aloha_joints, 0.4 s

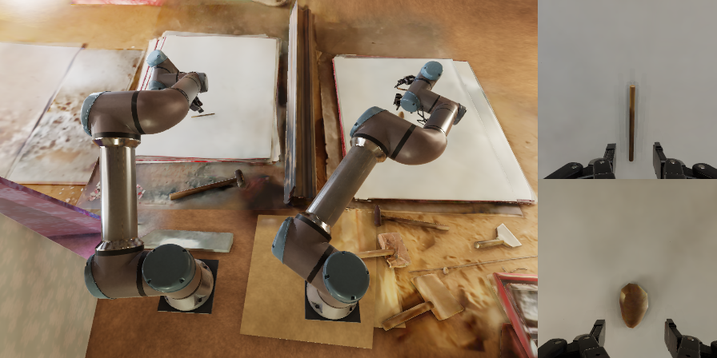R joints 55 -15 35 -126 -84 -18, 872 -637 53, 30 -8 -95, 27 96 0, 62. L joints 96 -29 59 -123 -111 82, 819 341 71, 10 -37 -92, 97 25 0, 39. Camera -179 -40 1082, 52 3 -85, 5 -100 0
[1.677, -0.503, 1.022, -2.151, -1.945, 1.423, 0.45, 0.963, -0.263, 0.603, -2.200, -1.470, -0.309, 0.71]

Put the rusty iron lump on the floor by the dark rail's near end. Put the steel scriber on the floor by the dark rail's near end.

[1.675, -0.445, 1.026, -2.213, -1.945, 1.421, 0.34, 0.962, -0.199, 0.580, -2.243, -1.469, -0.311, 0.72]
